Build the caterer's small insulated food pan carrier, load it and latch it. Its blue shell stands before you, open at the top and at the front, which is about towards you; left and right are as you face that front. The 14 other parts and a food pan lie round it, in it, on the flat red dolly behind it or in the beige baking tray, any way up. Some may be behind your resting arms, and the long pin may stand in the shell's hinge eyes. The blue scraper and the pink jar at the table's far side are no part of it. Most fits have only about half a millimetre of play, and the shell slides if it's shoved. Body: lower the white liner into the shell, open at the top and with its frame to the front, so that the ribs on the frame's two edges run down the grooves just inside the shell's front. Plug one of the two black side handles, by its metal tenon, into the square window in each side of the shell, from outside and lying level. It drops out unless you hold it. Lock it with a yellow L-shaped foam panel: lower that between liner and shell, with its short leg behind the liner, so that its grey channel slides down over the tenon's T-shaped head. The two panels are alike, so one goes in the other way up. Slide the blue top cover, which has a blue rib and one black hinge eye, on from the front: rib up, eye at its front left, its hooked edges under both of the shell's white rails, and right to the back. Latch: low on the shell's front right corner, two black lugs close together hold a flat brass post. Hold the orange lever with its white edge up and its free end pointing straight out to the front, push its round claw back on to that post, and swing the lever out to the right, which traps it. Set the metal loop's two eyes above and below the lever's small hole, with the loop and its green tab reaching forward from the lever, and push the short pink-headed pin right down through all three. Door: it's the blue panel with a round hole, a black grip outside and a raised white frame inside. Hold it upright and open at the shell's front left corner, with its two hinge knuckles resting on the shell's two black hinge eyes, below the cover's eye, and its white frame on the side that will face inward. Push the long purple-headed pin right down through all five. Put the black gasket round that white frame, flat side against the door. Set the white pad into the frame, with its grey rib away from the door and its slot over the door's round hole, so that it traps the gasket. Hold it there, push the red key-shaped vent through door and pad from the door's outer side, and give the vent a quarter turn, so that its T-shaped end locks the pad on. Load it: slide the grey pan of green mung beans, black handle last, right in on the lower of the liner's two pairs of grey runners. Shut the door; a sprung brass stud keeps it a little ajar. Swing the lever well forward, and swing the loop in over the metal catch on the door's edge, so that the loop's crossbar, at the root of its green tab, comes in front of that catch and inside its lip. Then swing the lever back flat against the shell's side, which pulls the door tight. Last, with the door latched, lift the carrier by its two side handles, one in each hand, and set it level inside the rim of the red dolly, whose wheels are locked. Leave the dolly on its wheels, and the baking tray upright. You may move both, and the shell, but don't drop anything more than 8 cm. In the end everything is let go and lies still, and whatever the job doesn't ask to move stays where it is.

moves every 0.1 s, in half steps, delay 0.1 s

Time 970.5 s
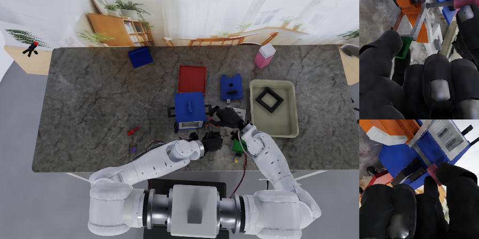C570 R537790355402520493507502400009e606749255 L538809340494586551600502508003e433755277

R498524500
R498518500
R498514500
R500516500
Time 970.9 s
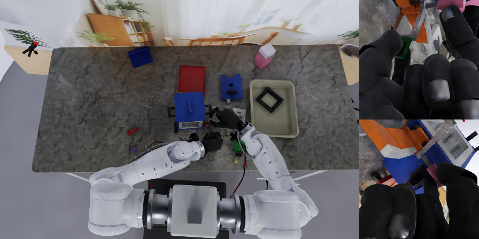C570 R537794355402520493507502400009e604750256 L538809340493585552600502509003e433756277

R500516500
R498514500
R498508500
R500504500
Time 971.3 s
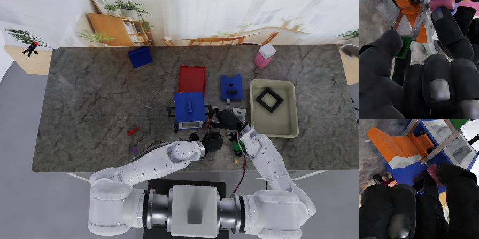C570 R536796356402520493507502400009e603751257 L538809340493585552600503509003e433756277

R500504498
R500504498
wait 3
R500502500500500500514
R500502500500500500514
R500502500500498498508
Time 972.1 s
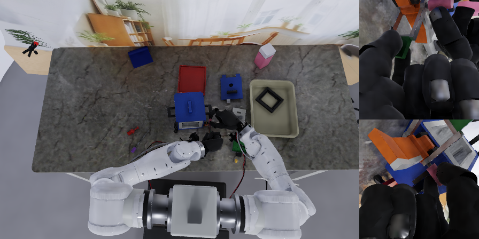C570 R536797355402520494507502400012e603751257 L538809340493585552600503509003e433756277

hold
hold
hold
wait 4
R512488499 L504500502500492500500
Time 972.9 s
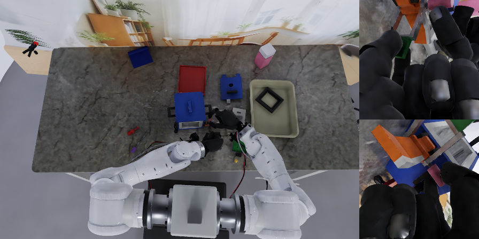C570 R536797356402521493508502400016e603751257 L538809340493585552600503509003e434756277

R524478501 L508500502500484500500
R528476501 L510500500498482500500
R516486499 L506500500498490500500
R512488499 L506500500500492500500
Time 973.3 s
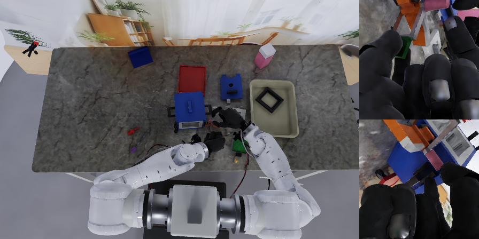C570 R540793356403521493508502400016e606749256 L540808340489585551598502518003e437757274

R512488499 L504502502500490500500
R514488501 L504502500500490500500
R512490499 L504500502500492500500
R510488500 L504500502500492500500
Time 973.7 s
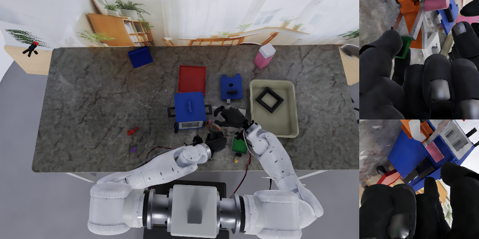C570 R543791356403521493508502400016e608748256 L541808340485585550597502524003e440759273

R510488500 L504500502500492500500
R510490502 L504500502500492500500
R508496500
hold
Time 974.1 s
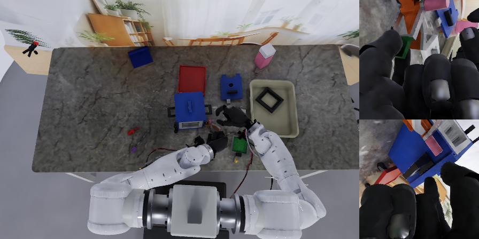C570 R545789356403521492508502400016e609747255 L542808340483585550596502529003e442759272

hold
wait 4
L500500500500500500515
L500500500500500500515
L498502500500500500508
